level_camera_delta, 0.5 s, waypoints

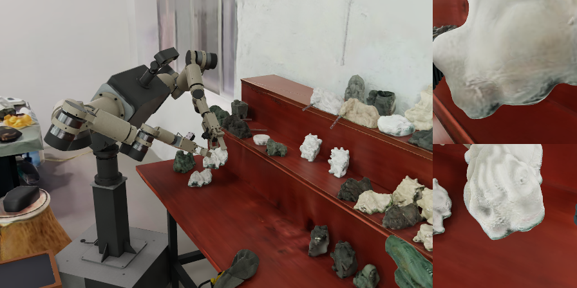R -55 633 1639, 54 52 66, 77 1 -64, 75. L 22 668 1714, 33 61 -73, -23 80 56, 65. Camera 861, 0 34 94, 100 0 0

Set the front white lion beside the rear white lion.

R500500500500500500501 L519590524515501507459
